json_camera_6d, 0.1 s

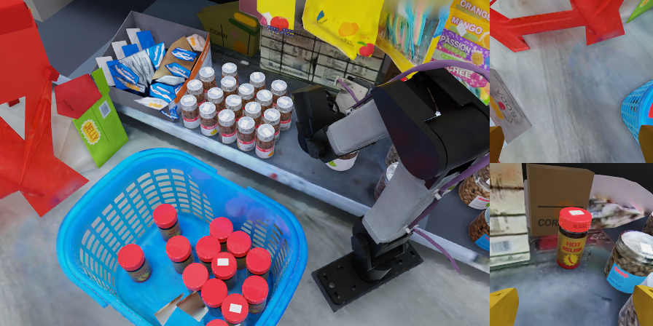R 267 -114 833, 76 -38 53, 65 51 -57, 76. L -472 64 457, -21 13 97, 91 -34 25, 93. Camera 735, 0 -57 -82
{"right": {"position": [0.267, -0.114, 0.833], "rotation": [0.049, -0.772, -0.634, 0.649, 0.507, -0.567], "gripper": 0.076}, "left": {"position": [-0.472, 0.064, 0.457], "rotation": [-0.364, -0.930, 0.043, 0.906, -0.343, 0.246], "gripper": 0.093}}

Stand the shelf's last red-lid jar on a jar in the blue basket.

{"right": {"position": [0.287, -0.170, 0.827], "rotation": [0.088, -0.626, -0.774, 0.592, 0.658, -0.465], "gripper": 0.077}, "left": {"position": [-0.472, 0.064, 0.457], "rotation": [-0.364, -0.931, 0.043, 0.907, -0.343, 0.246], "gripper": 0.093}}
